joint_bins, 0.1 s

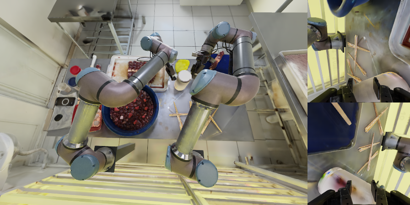R joints 73 -35 45 -41 -82 -105, 588 -304 123, -76 39 -52, -60 -9 80, 43. L joints 57 -31 43 -64 -144 55, 567 -169 124, -74 -49 -46, 49 8 -87, 44. Camera 166 -49 812, 30 3 -95, 4 -100 -2

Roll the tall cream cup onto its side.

128 128 129 128 128 128 128 128 128 127 128 128 128 127
